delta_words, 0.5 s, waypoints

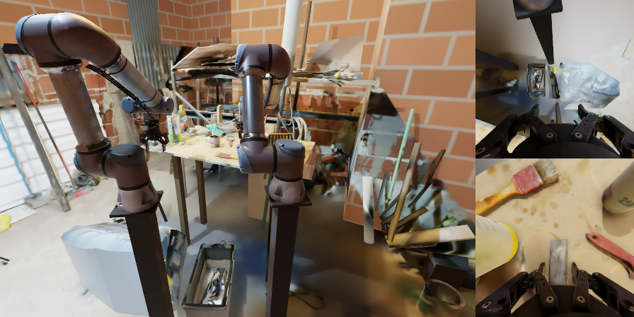R 50 520 1432, 0 100 -1, -54 1 84, 60. L -445 441 1147, 0 100 0, -100 0 10, 87. Camera 1443, 0 39 92, 100 1 0

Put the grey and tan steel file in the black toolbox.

R right 73 away 47 open 2 L right 0 close 1
